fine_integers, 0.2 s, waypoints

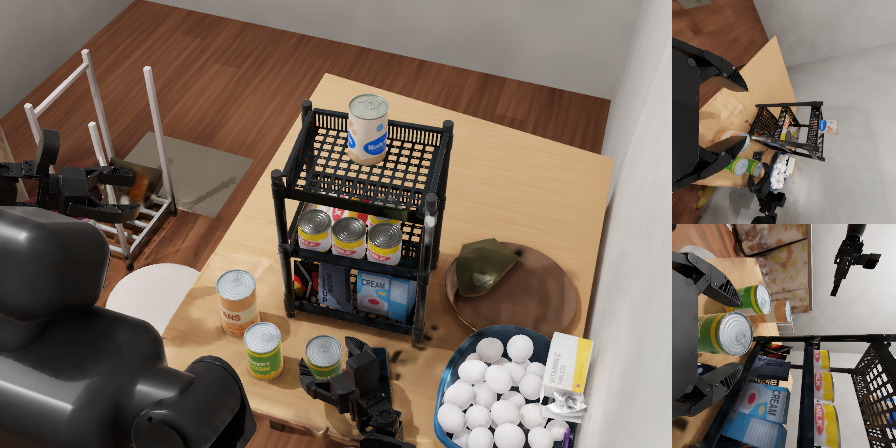R 392 -249 91, 63 76 -18, 77 -64 -1, 91. L 459 141 305, 56 -75 -35, -80 -60 0, 76. Camera -389 -563 1337, 64 23 -73, 34 -94 0
39176,-24852,9140,-18729,-8756,-15518,9093,45868,14084,30539,19974,-9936,13858,7617

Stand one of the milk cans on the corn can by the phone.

39197,-24948,12358,-18736,-8782,-15572,9026,45865,14094,30525,19975,-9935,13853,7636
